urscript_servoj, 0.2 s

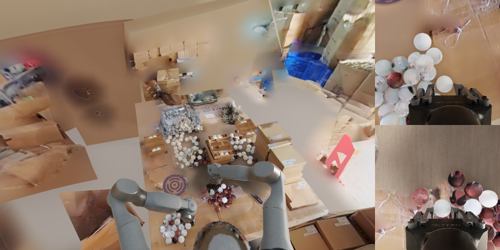R joints -154 -72 76 75 157 -37 36, 511 -125 30, 0 0 -100, 18 -98 0, 36. L joints 159 63 -82 -111 -158 8 -55, 304 67 36, 1 1 -100, -20 -98 -1, 41. Camera -51 68 1310, 70 -4 -71, -8 -100 -2
servoj([-2.6882, -1.2653, 1.3225, 1.3009, 2.7389, -0.6530, 0.6237]) # right
rq_move(164) # right
servoj([2.7804, 1.0961, -1.4380, -1.9385, -2.7613, 0.1383, -0.9656]) # left
rq_move(153) # left

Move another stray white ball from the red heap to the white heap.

servoj([-2.6567, -1.2558, 1.3255, 1.3256, 2.7624, -0.6598, 0.6422]) # right
rq_move(193) # right
servoj([2.7652, 1.0884, -1.4408, -1.9531, -2.7714, 0.1422, -0.9729]) # left
